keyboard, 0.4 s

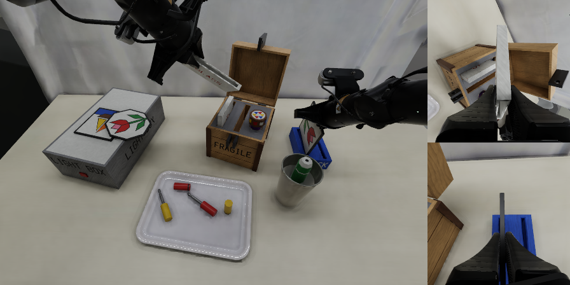R 274 342 413, 4 72 69, 100 0 -5, 5. L -35 185 401, 35 76 54, 48 -64 60, 12. Camera 492, 1 73 68, 100 -1 0

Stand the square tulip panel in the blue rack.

R> f8 w3 k3 x5 L> x12
